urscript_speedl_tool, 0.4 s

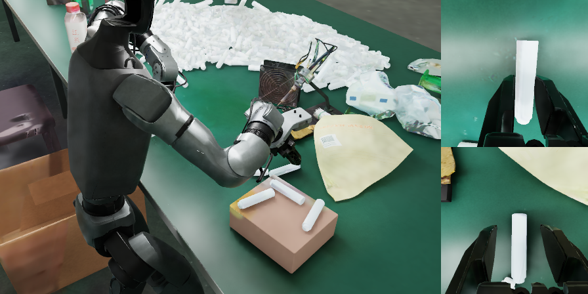R 170 651 799, 51 83 25, 44 0 -90, 43. L -167 672 942, -19 98 -11, -54 -1 84, 17. Camera 693, 0 61 79, 100 0 0

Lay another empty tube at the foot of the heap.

speedl(in_tool([0.000, 0.000, 0.000, 0.00, 0.00, 0.00]), a=5) # right
rq_move(124) # right
speedl(in_tool([0.014, 0.000, -0.062, 0.00, 0.01, 0.00]), a=5) # left
rq_move(224) # left
